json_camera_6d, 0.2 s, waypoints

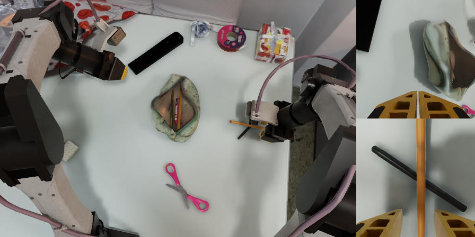R 244 28 722, -32 30 90, 18 -91 37, 29. L -145 -121 669, 66 19 73, 66 30 -68, 0. Camera 701, 0 -36 -93
{"right": {"position": [0.244, 0.028, 0.722], "rotation": [-0.929, -0.280, -0.243, 0.180, -0.913, 0.366], "gripper": 0.029}, "left": {"position": [-0.145, -0.121, 0.669], "rotation": [0.347, -0.934, -0.078, 0.665, 0.304, -0.682], "gripper": 0.000}}

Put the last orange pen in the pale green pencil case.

{"right": {"position": [0.242, 0.035, 0.728], "rotation": [-0.924, -0.293, -0.244, 0.187, -0.905, 0.381], "gripper": 0.028}, "left": {"position": [-0.145, -0.120, 0.669], "rotation": [0.347, -0.935, -0.077, 0.665, 0.304, -0.682], "gripper": 0.000}}
